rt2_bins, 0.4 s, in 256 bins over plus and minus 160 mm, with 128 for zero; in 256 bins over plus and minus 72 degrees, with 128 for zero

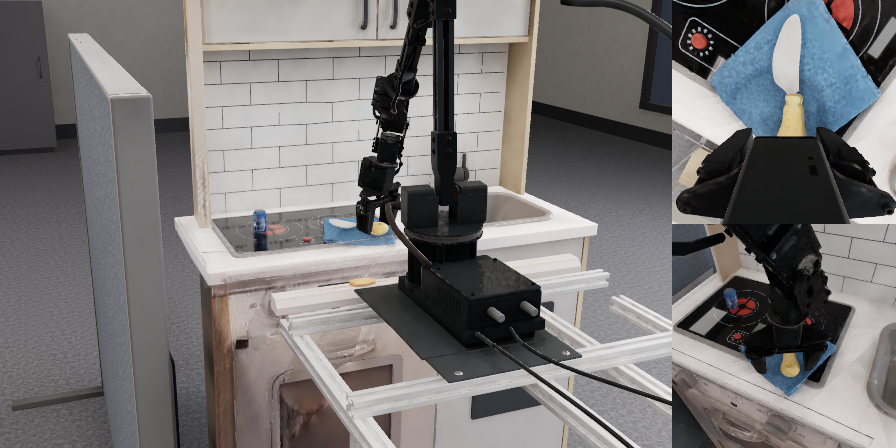R 243 -12 97, 12 10 -99, 54 -84 -2, 50. Camera -810 433 454, 90 -32 -30, -34 -94 0

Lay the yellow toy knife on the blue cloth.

0 126 128 167 128 129 127 0
